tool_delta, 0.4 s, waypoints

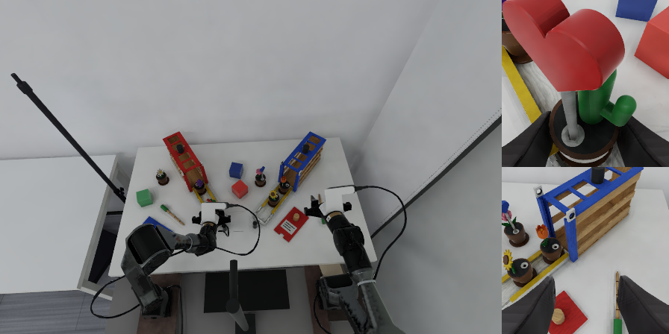R 217 805 412, -10 56 82, 99 0 12, 45. L -166 987 456, 0 58 81, 100 -2 1, 45. Camera 1032, -2 83 56, 100 2 0

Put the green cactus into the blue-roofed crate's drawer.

R500500500500500500499 L485507481502499500497
